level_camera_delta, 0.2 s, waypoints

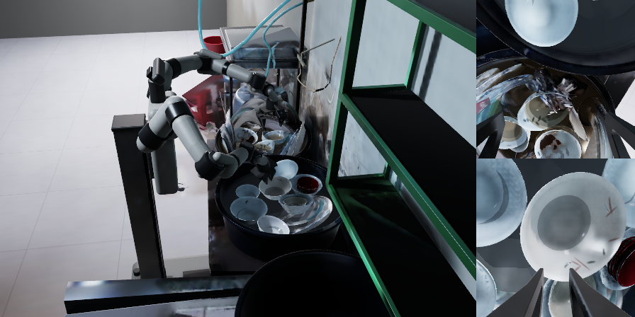R 130 1132 1486, 25 94 23, 76 -34 56, 23. L 158 1004 1738, 2 100 -9, -91 -1 -40, 89. Camera 1352, 0 56 83, 100 0 0

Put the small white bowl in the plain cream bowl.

R463500489498501509501 L500500500500500500501
